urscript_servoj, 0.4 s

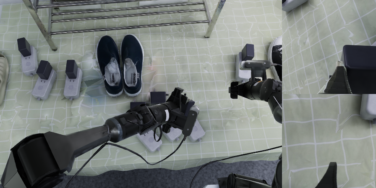R joints -17 82 -44 8 31 -17, 308 -380 88, 40 -9 -91, -10 -99 5, 73. L joints -61 109 -75 5 12 55, 251 -159 113, 35 -63 -69, -71 30 -63, 56. Camera -3 -6 854, 39 -2 -92, -7 -100 0
servoj([-0.3050, 1.4231, -0.7735, 0.1383, 0.5379, -0.2929]) # right
rq_move(70) # right
servoj([-1.0622, 1.9016, -1.3008, 0.0910, 0.2161, 0.9618]) # left
rq_move(113) # left

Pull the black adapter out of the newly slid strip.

servoj([-0.3614, 1.6019, -0.9086, 0.1942, 0.4309, -0.2776]) # right
rq_move(68) # right
servoj([-1.0518, 1.9790, -1.4819, 0.1036, 0.4340, 1.1698]) # left
rq_move(129) # left
